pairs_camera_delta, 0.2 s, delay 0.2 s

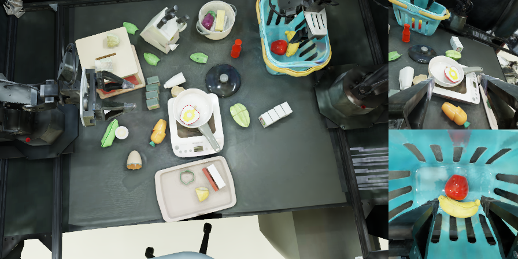R 281 -287 755, -28 22 94, -14 -97 18, 56. L -154 -81 628, 97 -7 22, 18 81 -56, 60. Camera 783, -1 -21 -98

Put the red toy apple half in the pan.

R: position x=+2 y=+4 z=+23 rotation rx=-1.7 ry=+0.8 rz=+0.5 grip=+1 | L: position x=+0 y=+0 z=+0 rotation rx=+0.0 ry=+0.1 rz=+0.0
